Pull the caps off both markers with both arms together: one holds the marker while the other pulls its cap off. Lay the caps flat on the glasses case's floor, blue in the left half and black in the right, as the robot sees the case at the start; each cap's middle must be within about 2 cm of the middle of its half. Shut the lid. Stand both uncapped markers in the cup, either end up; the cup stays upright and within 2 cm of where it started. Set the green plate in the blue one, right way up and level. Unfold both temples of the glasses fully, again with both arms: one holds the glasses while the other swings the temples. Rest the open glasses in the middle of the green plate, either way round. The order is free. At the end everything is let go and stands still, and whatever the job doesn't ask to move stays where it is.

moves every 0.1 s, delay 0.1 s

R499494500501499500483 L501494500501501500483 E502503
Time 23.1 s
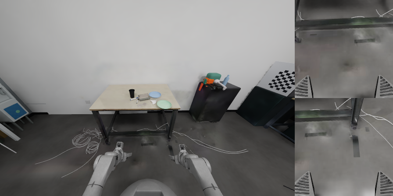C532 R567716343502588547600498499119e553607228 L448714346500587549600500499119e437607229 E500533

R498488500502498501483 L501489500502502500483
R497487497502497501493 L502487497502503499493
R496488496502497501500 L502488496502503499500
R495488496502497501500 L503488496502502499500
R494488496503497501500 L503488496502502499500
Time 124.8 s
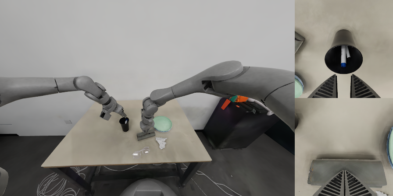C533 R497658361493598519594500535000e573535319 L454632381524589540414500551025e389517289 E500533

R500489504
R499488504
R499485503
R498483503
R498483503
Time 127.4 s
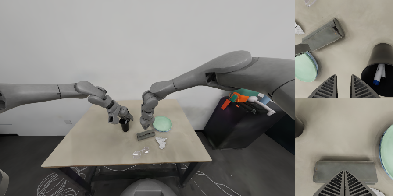C533 R497648363493598519593500535000e573528319 L470635374542585531409539516025e390521290 E500533

L507512496487481489500e501508503
L504513496486479490500e501509503
L501516495484478490500e501509502
L497518494483477490500e501510502
L495520492482477491500e501510502
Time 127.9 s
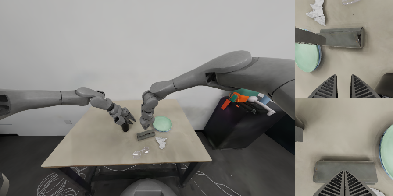C533 R497648363493598519593500535000e573528319 L474640373549583526422555471025e390525291 E500533

L493522489480477492500e501510502
L491525486479476493500e501510502
L491526483478476493500e501509502
L491526480478477494500e501509501
L491525477477478494500e501510501
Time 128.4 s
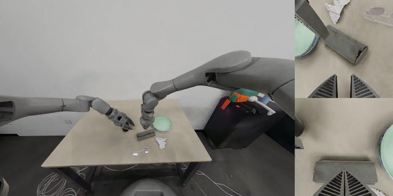C533 R497648363493598519593500535000e573528319 L471650367553583518453546424025e391529292 E500533

L492525472476478494500e501510501
L494524469475479494500e501510501
L497520467475480494500e501510501
L499518466476481494500e501509500
L501515466476482494500e501509500
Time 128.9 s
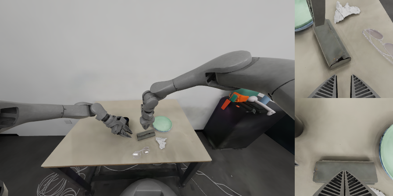C533 R497648363493598519593500535000e573528319 L469660353559581503492510401025e391533292 E500533

L503510467476484494500e501509500
L505507468477485493500e501509500
L507504470479486493500e501508500
L507502472480487494500e500507500
L508499476481488494500e500506500
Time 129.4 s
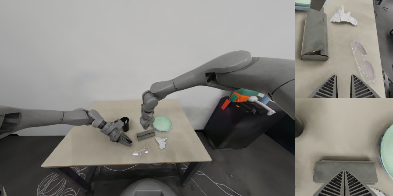C533 R497648363493598519593500535000e573528319 L472663338570571491519469407025e392537292 E500533

L508498478483489494500e500506500
L508497480485491495500e500505499
L507495484487492495500e500505499
L506495488489493495500e500504500
L504496490491495496500e500504500
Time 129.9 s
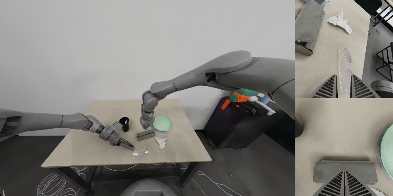C533 R497648363493598519593500535000e573528319 L476660330578561487530444423025e392540292 E500533

L504497492493497497500e500503500
L503498495496498499500e500502500
L501500497e500501500
hold
hold
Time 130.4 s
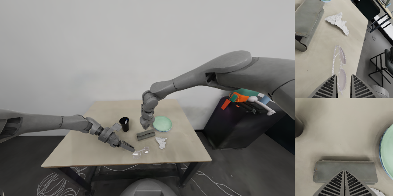C533 R497648363493598519593500535000e573528319 L478660327581557485532437429025e392541292 E500533

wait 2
R500505500
R500509500
R500511500
R501509500
R501509500
R501510500
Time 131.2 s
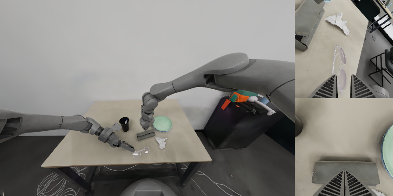C533 R497651363493598519594500535000e573530319 L477660327581557486532437429025e392541292 E500533

R501510499
R500509499
R500508499
R501508499
R502507499
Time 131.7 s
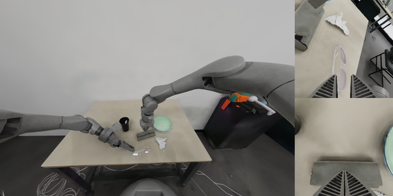C533 R497654363493598519594500535000e572532319 L477660327581557486532437429025e392541292 E500533

R501507498
R501507498
R501507498
R501506497
R501505498
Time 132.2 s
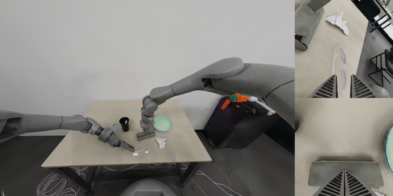C533 R497656363493598520594500535000e572533319 L477660327581557486532437429025e392541292 E500533

R501505498
R501505498
R501505498
R501505498
R501505498
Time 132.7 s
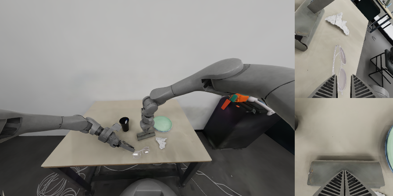C533 R497657362493598520594500535000e572533319 L477660327581557486532437429025e392541292 E500533

R501505497
R501505497
R502504498
R502504498
R501505498
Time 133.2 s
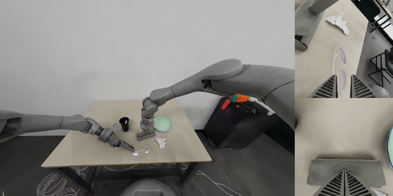C533 R497658362493598519594500535000e572534319 L477660327581557486532437429025e392541292 E500533

R501505498
R502504498
R502503499
R501503499
R501503499
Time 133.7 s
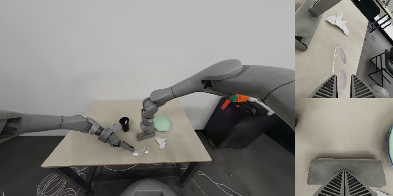C533 R497658361493598519594500535000e572534319 L477660327581557486532437429025e392541292 E500533

R501503500
R501502500
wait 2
R501495501
R500489502
R499484503
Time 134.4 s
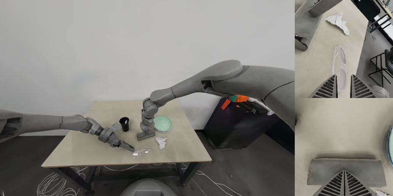C533 R498659361493598519594499535000e572534319 L477660327581557486532437429025e392541292 E500533

R497486504
R496485503
R496482502
R496479503
R496480503
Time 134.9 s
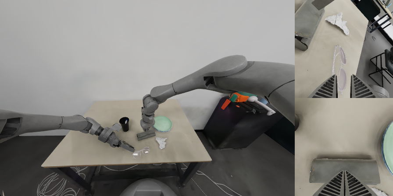C533 R498653362494598519594499535000e573531319 L477660327581557486532437429025e392541292 E500533

R496485503
R496491502
R497494501
R497495501
R496495501
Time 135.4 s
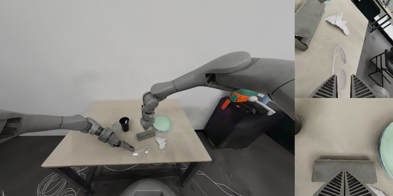C533 R498650362494598519594499535000e573529319 L477660327581557486532437429025e392541292 E500533

R498496500
R499498500
hold
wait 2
R499499501e502500500
R499499505501499502500e504500499
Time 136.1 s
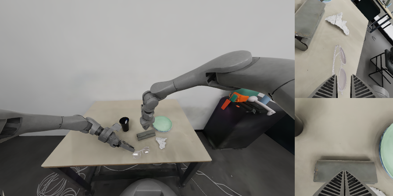C533 R497648362493598519593499536000e574528319 L477660327581557486532437429025e392541292 E500533

R499499510503497504500e509500499
R500498515504496505500e513500498
R501497519505495505500e515500497
R502496521507493506500e518500496
R501494520507491507500e521500495
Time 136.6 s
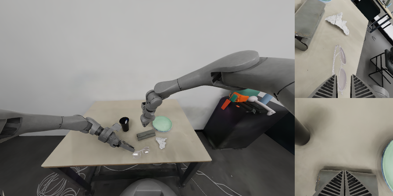C533 R495646369483595525590505543000e579528318 L477660327581557486532437429025e392541292 E500533

R500492519507490508500e523500494
R500490516508489508500e525500492
R501489512508487508500e527500490
R501487507507486508500e528501489
R502487502507485507500e528502487
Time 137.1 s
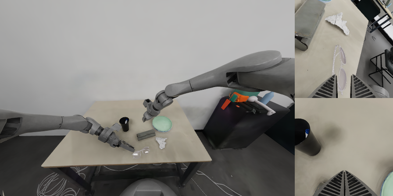C533 R493640376463587532577510563000e591528314 L477660327581557486532437429025e392541292 E500533

R503487495507484507500e528502486
R505488488506483506500e529502484
R508489483505482505500e528502483
R510490478505481504500e527503482
R513493473505482503500e526503481
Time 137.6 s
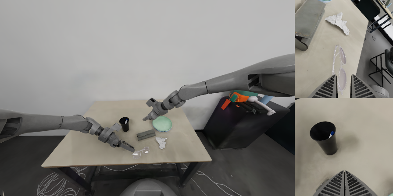C533 R493633371444579526551509585000e604529307 L477660327581557486532437429025e392541292 E500533

R515496470504483502500e524503481
R517498468503483501500e521504481
R519500468502483499500e519504482
R521502469502485498500e517504482
R521503471502486498500e516504483
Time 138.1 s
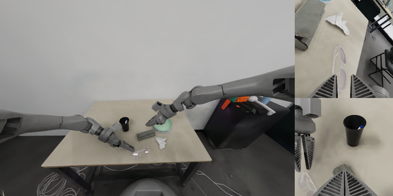C533 R500631355437577511521503598000e615531298 L477660327581557486532437429025e392541292 E500533

R519503474502488498500e513504484
R518505477501490498500e511503486
R515505480500492498500e509503489
R512504485500494498500e506502492
R508503491500497499500e504501494
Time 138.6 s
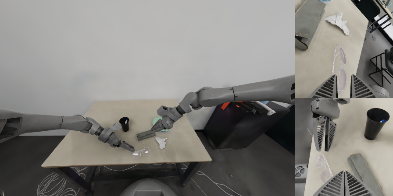C533 R509632344438579501503500600000e620532291 L477660327581557486532437429025e392541292 E500533

R504502496e502500497
R502503498
R501503497
R501503497
R502503498
R502503498
R501502498
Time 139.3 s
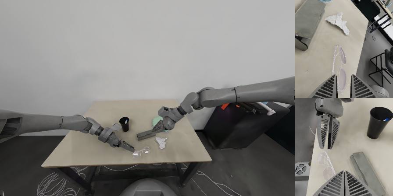C533 R510632343439579501501500600000e621532290 L477660327581557486532437429025e392541292 E500533

hold
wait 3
L502503500
L504506500
L506509500
L507508500
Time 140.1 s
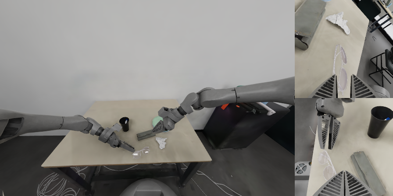C533 R510633342439579500501500600000e621532290 L478661327581557485532437430025e392541293 E500533

L508507499
L509506500
L510506500
L510505500
L509505499
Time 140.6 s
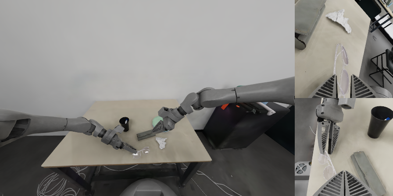C533 R510633342439579500501500600000e621532290 L481664326580558485532437430025e394544294 E500533

L510505499
L507503500500500499494
L504501501500500499494
L502500501
L502498500
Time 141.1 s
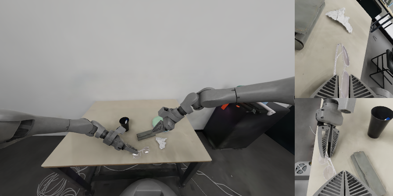C533 R510633342439579500501500600000e621532290 L483667326580558485533437430019e395545295 E500533

L502498500
L502498500
L502499501501500499490
L501501501500500499490
L500501500500500500487
L500501501500500500492
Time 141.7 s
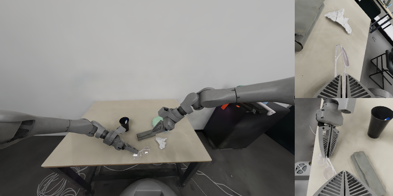C533 R510633342439579500501500600000e621532290 L484666326581557486532436430007e395546295 E500533

L499501501500500500495
L498501502
L499501501
hold
L499495501
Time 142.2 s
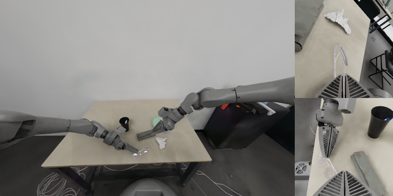C533 R510633342439579500501500600000e621532290 L484666326581556485532436430003e395545295 E500533

L499489501
L499486500
L498489500
L498489500
L498487500
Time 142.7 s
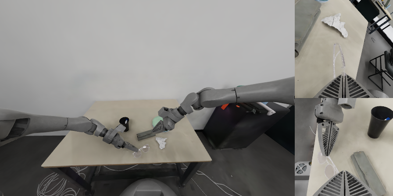C533 R510633342439579500501500600000e621532290 L485661327582556486531436430002e394542294 E500533

L498485500
L498489500
L498489499
L499487499
L498486500
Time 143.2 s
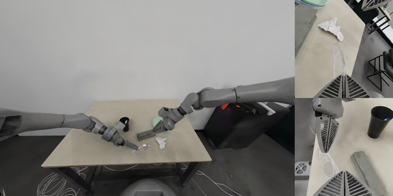C533 R510633342439579500501500600000e621532290 L485655327582556486531436430002e391539292 E500533

L498489500
L499495500
hold
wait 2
L500502500503503502499e501496501
L502507503511509507499e503489506
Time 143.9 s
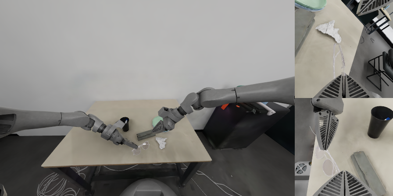C533 R510633342439579500501500600000e621532290 L484652326581557485532437429002e390535291 E500533

L507509511522516511499e507480511
L513501523532521512499e510470514
L518488532538524511499e512463514
L522474536539525508499e512459511
L525465531535524505499e512460507
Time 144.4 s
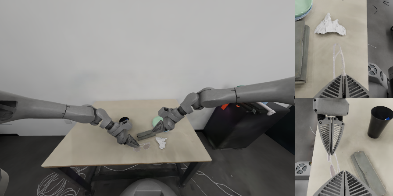C533 R510633342439579500501500600000e621532290 L486656334563578495513483402002e394525296 E500533

L524465522528519502499e510466504
L518473513518512500499e506477501
L510485506508505499499e503489500
L504494502
L502498500
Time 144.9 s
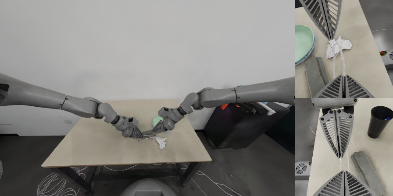C533 R510633342439579500501500600000e621532290 L494645341560579508491517402002e397513297 E500533

L502499499
hold
hold
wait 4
R497502500501499500500
R494505500502499500500
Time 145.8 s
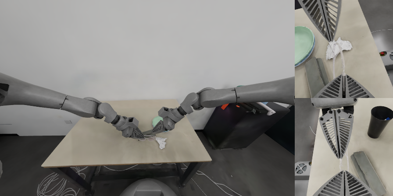C533 R510633342439579500501500600000e621533290 L494645341561579508490517402001e397513297 E500533

R492508499502500500500
R492509497502500501500
R492509497502499501500
R493509497
R493509497501499500500
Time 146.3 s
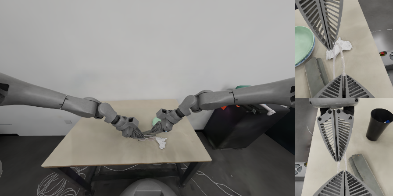C533 R507635343438578503500496600000e620534291 L494645341561579508490517402001e397513297 E500533

R493509498502500500500
R492509497
R492509496501499500500
R493510497
R493509499
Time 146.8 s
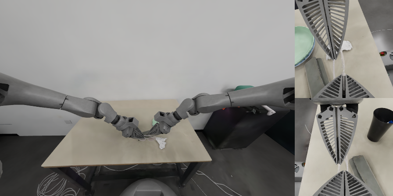C533 R504639342438578505499493600000e619535293 L494645341561579508490517402001e398513297 E500533

R494510501
R495509502
R496508503
R496508505
R496508506
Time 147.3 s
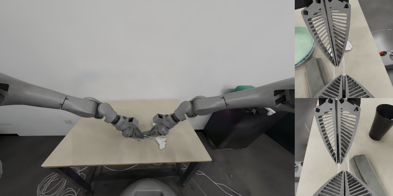C533 R502643343438578505499493600000e617537295 L494645341561579508490517402001e398513297 E500533

R497508506
R497505510
R495502513
R496500508
R495500507
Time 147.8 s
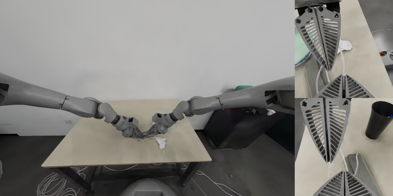C533 R502646348438579505499492600000e614539297 L494645341561579508490517402001e398513297 E500533

R494500511
R491500513
R490500512
R487500509
R485500507
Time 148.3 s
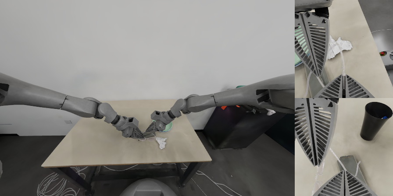C533 R499646353438579506499492600000e611540301 L494645341561579508490517402001e398513297 E500533

R484500505
R484501504
R489501502
R489501501
R486500503
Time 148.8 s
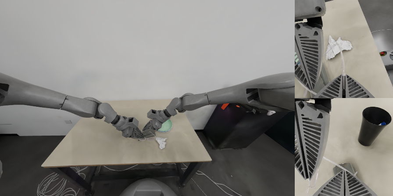C533 R493645356438578505499492600000e606541304 L494645341561579508490517402001e398513297 E500533

R489500502
R489501502
R486500503
R487500501
R490501500
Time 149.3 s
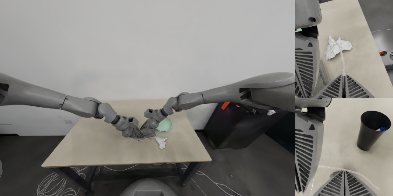C533 R488645357438578505499492600000e603541307 L494645341561579508490517402001e398513297 E500533

R491501500
R491500500
R491500499
R491500499
R492497500
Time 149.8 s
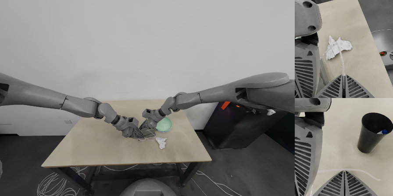C533 R485646357438579505498493600000e601542308 L494645341561579508490517402001e398513297 E500533

R494493500
R501494500
R507496500
R509498501
R512501500
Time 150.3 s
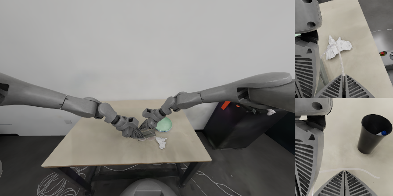C533 R486644357438578505499493600000e602542308 L494645341561579508490517402001e398513297 E500533

R514501499
R512501499
R512500500
R513501500
R512501501
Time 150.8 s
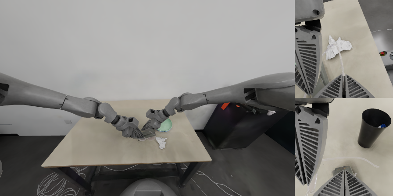C533 R492645356438578505499493600000e606541305 L494645341561579508490517402001e398513297 E500533

R512500501
R514500501
R512500501
R512500501
R514500501
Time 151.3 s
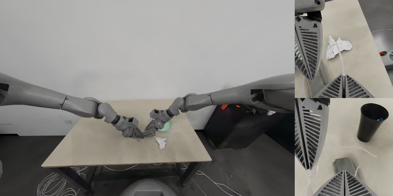C533 R499645356438578505499493600000e609541302 L494645341561579508490517402001e398513297 E500533

R513500502
R512500502
R514500503
R513500503
R513500504
